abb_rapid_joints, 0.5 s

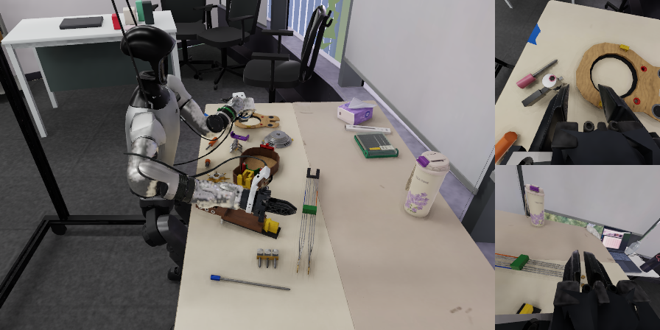R joints -27 -92 45 -5 77 -13 -26, 376 -324 165, 97 -16 -16, -12 -96 24, 8. L joints -59 -9 72 0 2 39 70, 241 355 39, -19 68 -71, 96 28 0, 44. Camera 257 -963 768, 1 81 -59, 100 -2 0
T_ROB_R: MoveAbsJ [-27.1,-91.5,44.9,-4.9,76.5,-13.2,-26.3], vmax, fine, tool0;
T_ROB_R: g_MoveTo 8.2;
T_ROB_L: MoveAbsJ [-59.3,-8.9,71.9,0.0,1.6,39.0,70.4], vmax, fine, tool0;
T_ROB_L: g_MoveTo 43.7;

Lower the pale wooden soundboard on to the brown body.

T_ROB_R: MoveAbsJ [-27.0,-91.5,44.9,-4.8,76.5,-13.4,-26.3], vmax, fine, tool0;
T_ROB_R: g_MoveTo 7.0;
T_ROB_L: MoveAbsJ [-57.8,-5.5,73.4,5.0,1.1,36.8,67.8], vmax, fine, tool0;
T_ROB_L: g_MoveTo 44.2;
